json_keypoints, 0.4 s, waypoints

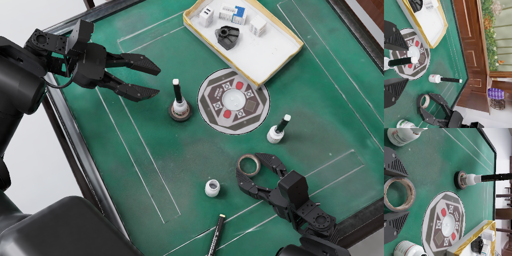R 424 -40 29, 14 81 -57, 99 -17 0, 58. L 388 234 181, 57 -68 -47, -77 -64 0, 46. Camera 166 -80 968, 24 21 -95, 67 -74 0
{"right": {"points": [407.2, -137.4, 97.8, 385.6, -33.6, 29.4, 462.1, -46.9, 29.3]}, "left": {"points": [320.3, 315.5, 236.9, 363.1, 213.1, 180.8, 413.5, 255.4, 180.5]}}

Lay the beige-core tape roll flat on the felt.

{"right": {"points": [406.8, -137.3, 86.1, 389.9, -35.2, 16.7, 456.3, -46.9, 16.1]}, "left": {"points": [320.3, 315.3, 236.8, 363.1, 213.0, 180.5, 413.4, 255.2, 180.3]}}
